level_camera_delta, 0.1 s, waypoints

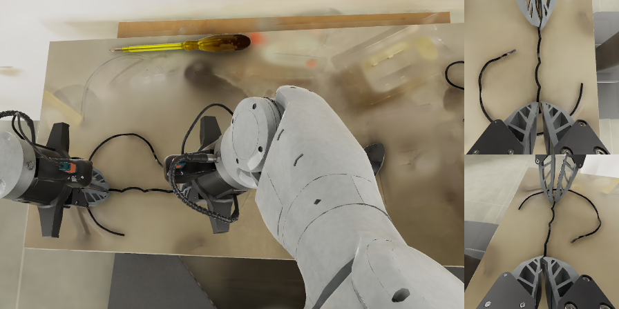R -232 852 167, -64 76 -6, -11 -1 99, 3. L -359 851 170, 32 95 -1, -4 1 -100, 2. Camera 867, -19 95 24, 98 20 0

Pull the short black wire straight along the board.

R504502498499500499514 L496500498499500501514
